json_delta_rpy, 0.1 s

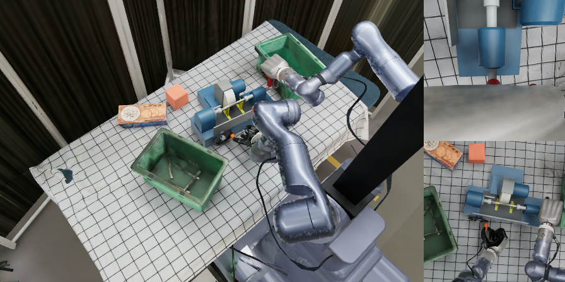R 484 -237 158, 8 -1 -100, 98 -18 8, 36, tips -13 92 121, -28 122 144, -27 72 89, -41 85 76, -54 84 63. L 417 6 53, 75 52 -41, 6 -67 -74, 18, tips 0 100 109, 18 120 135, 22 85 85, 38 88 75, 62 88 84. Camera -26 490 1081, 41 -34 -85, -63 -77 0

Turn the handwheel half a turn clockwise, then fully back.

{"right": {"grip": 0.43}, "left": {"position": {"x": 0.2, "y": 1.2, "z": 7.2}, "grip": 0.00}}
